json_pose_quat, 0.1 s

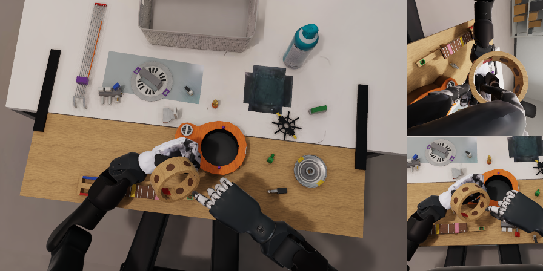R 327 -17 231, 22 77 -60, 20 56 80, 18, tips -16 97 167, -16 141 177, -33 104 137, -39 104 115, -53 104 115. L 395 12 244, -33 -33 89, 79 -61 7, 9, tips 42 113 146, 40 154 143, 50 116 106, 63 116 91, 86 113 82. Camera 297 -33 1038, 20 3 -98, 14 -99 0
{"right": {"position": [0.327, -0.017, 0.231], "rotation": [0.054, 0.143, 0.882, 0.447], "gripper": 0.018, "thumb": [-0.016, 0.097, 0.167], "index": [-0.016, 0.141, 0.177], "middle": [-0.033, 0.104, 0.137], "ring": [-0.039, 0.104, 0.115], "little": [-0.053, 0.104, 0.115]}, "left": {"position": [0.395, 0.012, 0.244], "rotation": [0.436, 0.228, 0.074, -0.868], "gripper": 0.009, "thumb": [0.042, 0.113, 0.146], "index": [0.040, 0.154, 0.143], "middle": [0.050, 0.116, 0.106], "ring": [0.063, 0.116, 0.091], "little": [0.086, 0.113, 0.082]}}

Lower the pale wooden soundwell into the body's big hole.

{"right": {"position": [0.328, -0.018, 0.231], "rotation": [0.053, 0.145, 0.882, 0.445], "gripper": 0.024, "thumb": [-0.016, 0.097, 0.166], "index": [-0.015, 0.140, 0.177]}, "left": {"position": [0.405, 0.003, 0.233], "rotation": [0.429, 0.308, 0.097, -0.843], "gripper": 0.000}}
